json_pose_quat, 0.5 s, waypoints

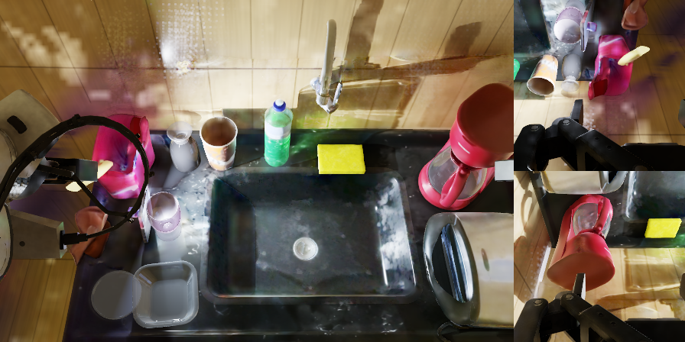R 347 -342 410, 49 -2 -87, 2 100 -1, 88. L 344 338 396, 46 1 -89, -1 100 1, 88. Camera 4 42 987, 51 1 -86, 1 -100 0
{"right": {"position": [0.347, -0.342, 0.410], "rotation": [0.252, 0.007, 0.968, -0.009], "gripper": 0.088}, "left": {"position": [0.344, 0.338, 0.396], "rotation": [0.239, -0.006, 0.971, 0.005], "gripper": 0.088}}

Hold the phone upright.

{"right": {"position": [0.348, -0.283, 0.380], "rotation": [0.216, -0.046, 0.975, -0.006]}, "left": {"position": [0.373, 0.315, 0.345], "rotation": [0.151, 0.001, 0.988, 0.028], "gripper": 0.050}}
